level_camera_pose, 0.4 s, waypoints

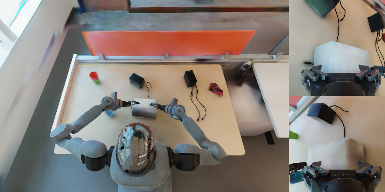R 55 1241 538, -54 71 44, 76 64 -10, 102. L -104 1241 557, 64 71 29, 76 -64 -9, 101. Camera 1366, -2 89 46, 100 2 0
R514810384446571544576564490102 L474810389564571529576436491101

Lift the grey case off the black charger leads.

R506808383440567543572569493102 L482808386569567526572431489101
